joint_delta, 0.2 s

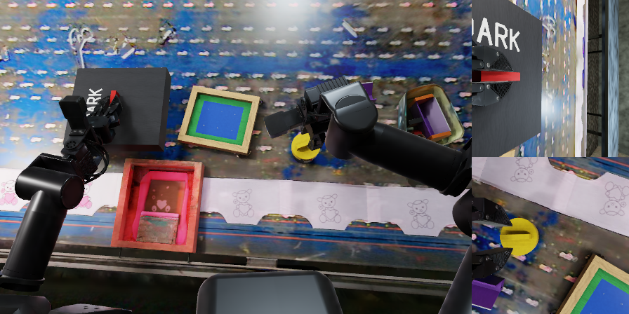R joints -75 -36 86 -100 12 44 82, 474 -118 130, 1 0 -100, 94 35 1, 35. L joints -1 55 -2 -102 61 30 14, 573 440 151, 86 2 -51, 1 -100 -1, 14. Camera 153 -3 1015, 28 9 -95, 4 -100 -8

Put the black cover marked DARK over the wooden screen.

R500500500500500500500501 L485478474446502517541486
